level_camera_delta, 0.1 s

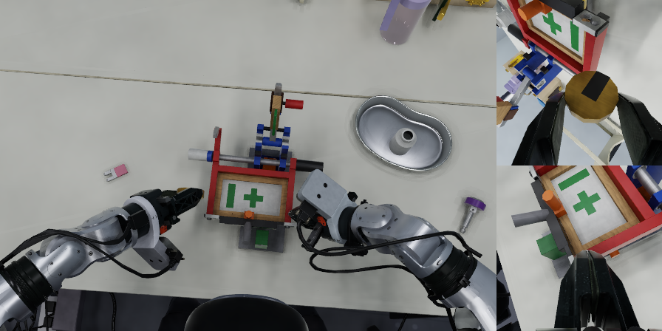R 73 830 172, -68 68 27, 51 18 84, 0. L -94 808 199, 58 64 50, -77 63 10, 41. Camera 925, 0 96 29, 100 0 0

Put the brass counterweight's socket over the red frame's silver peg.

R500500500500500500500 L505492512518516506459
